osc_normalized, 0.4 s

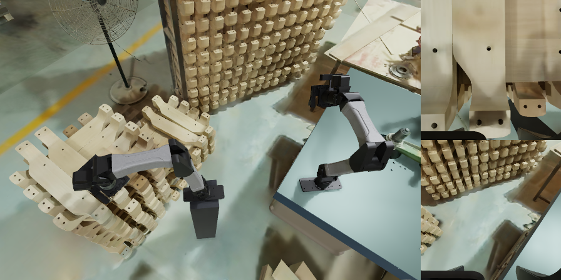R 332 -299 234, 74 -2 -67, -2 -100 1, 74. L -33 638 197, 27 28 -92, 76 -65 2, 74. Camera -394 301 1109, 54 -5 -84, -9 -100 1

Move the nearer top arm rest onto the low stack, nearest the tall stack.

[0.000, 0.000, 0.000, 0.000, 0.000, 0.000, -1.00, 0.034, 0.037, -0.160, 0.000, 0.001, 0.006, -0.98]
